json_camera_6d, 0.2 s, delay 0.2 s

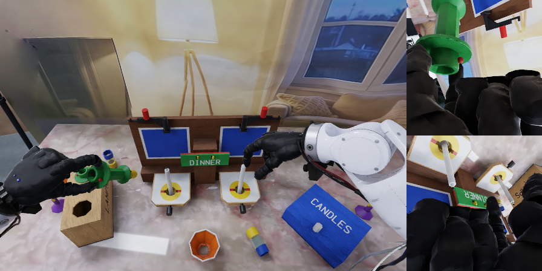R 129 83 554, -66 74 16, 23 41 -88, 34, tips -19 -128 181, -15 -174 184, -18 -134 104, -4 -136 98, 14 -135 95. L -227 81 464, 87 30 40, 28 -95 10, 29, tips 9 132 196, 10 172 183, 1 131 108, 14 131 99, 30 132 94. Camera 723, 0 -71 -70
{"right": {"position": [0.129, 0.083, 0.554], "rotation": [0.716, 0.544, 0.438, 0.234, 0.405, -0.884], "gripper": 0.034, "thumb": [-0.019, -0.128, 0.181], "index": [-0.015, -0.174, 0.184], "middle": [-0.018, -0.134, 0.104], "ring": [-0.004, -0.136, 0.098], "little": [0.014, -0.135, 0.095]}, "left": {"position": [-0.227, 0.081, 0.464], "rotation": [-0.411, -0.029, 0.911, 0.281, -0.955, 0.097], "gripper": 0.029, "thumb": [0.009, 0.132, 0.196], "index": [0.010, 0.172, 0.183], "middle": [0.001, 0.131, 0.108], "ring": [0.014, 0.131, 0.099], "little": [0.030, 0.132, 0.094]}}

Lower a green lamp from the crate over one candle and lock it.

{"right": {"position": [0.080, 0.042, 0.527], "rotation": [0.688, 0.439, 0.578, 0.393, 0.444, -0.805], "gripper": 0.041, "thumb": [-0.021, -0.126, 0.181], "index": [-0.017, -0.176, 0.185], "middle": [-0.018, -0.134, 0.104], "ring": [-0.004, -0.136, 0.098], "little": [0.014, -0.135, 0.095]}, "left": {"position": [-0.191, 0.074, 0.438], "rotation": [-0.316, -0.174, 0.933, 0.271, -0.959, -0.087], "gripper": 0.000, "thumb": [0.009, 0.132, 0.196], "index": [0.010, 0.172, 0.183], "middle": [0.001, 0.131, 0.108], "ring": [0.014, 0.131, 0.099], "little": [0.030, 0.132, 0.094]}}
